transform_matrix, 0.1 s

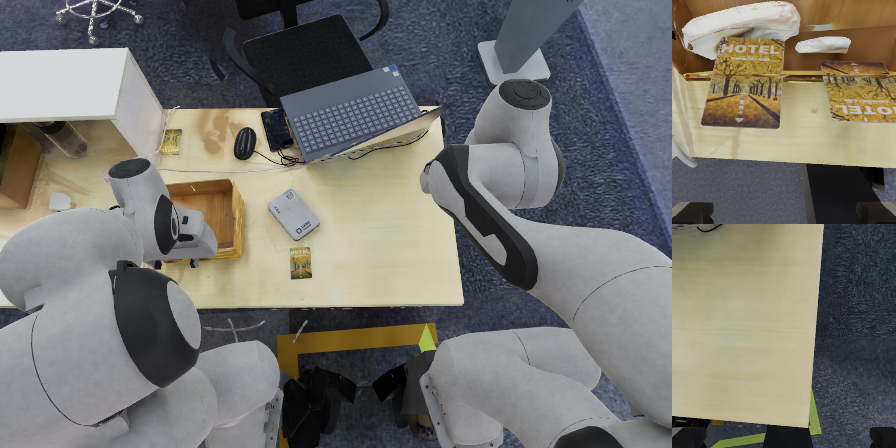R 330 -249 300, -2 1 -100, 1 -100 -1, 78. L 283 371 144, -30 3 -95, -2 -100 -2, 68. Camera -45 35 1057, 40 -3 -92, -8 -100 0
right matrix: 1.000 0.014 -0.018 0.330 0.015 -1.000 0.012 -0.249 -0.018 -0.013 -1.000 0.300; gripper: 0.078
left matrix: 0.953 -0.019 -0.302 0.283 -0.011 -1.000 0.027 0.371 -0.302 -0.022 -0.953 0.144; gripper: 0.068

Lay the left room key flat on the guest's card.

left matrix: 0.950 -0.046 -0.309 0.290 -0.042 -0.999 0.020 0.402 -0.309 -0.006 -0.951 0.119; gripper: 0.069
